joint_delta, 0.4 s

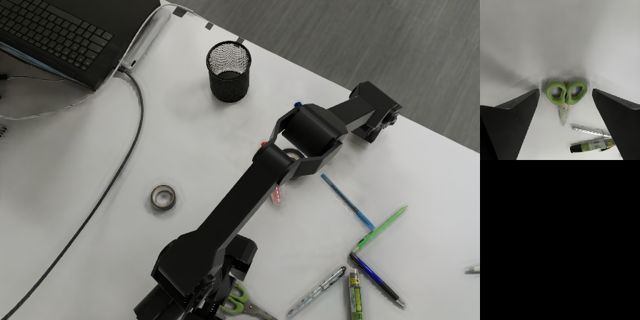R joints -9 140 115 -73 -15 71, 437 -27 18, -9 28 -96, -99 -16 5, 68. Camera 528 55 925, -32 -22 -92, -57 82 0

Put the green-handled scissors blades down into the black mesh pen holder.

R500500499502500500446
